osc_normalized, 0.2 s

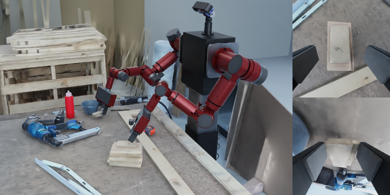R 573 -329 59, 32 -1 -95, -38 92 -14, 50. L 547 264 154, 46 -19 -87, -40 -92 -1, 78. Camera 990 1675 893, -32 -88 -34, -94 34 0

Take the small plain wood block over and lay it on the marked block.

[0.000, 0.000, 0.000, 0.000, 0.000, 0.000, -0.09, -0.035, -0.230, 0.004, 0.025, 0.014, -0.265, -1.00]
